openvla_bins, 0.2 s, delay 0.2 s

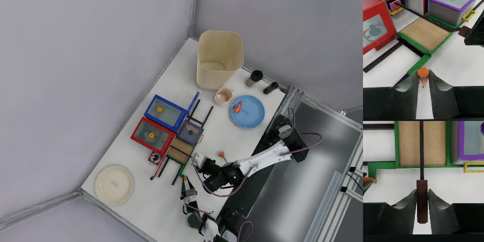R 91 211 880, -64 -24 73, 47 -87 13, 18. L 19 301 884, -24 -92 32, 97 -24 4, 16. Camera 986, 0 -18 -98

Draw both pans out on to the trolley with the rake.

142 134 129 128 129 128 0 127 127 127 130 126 127 27
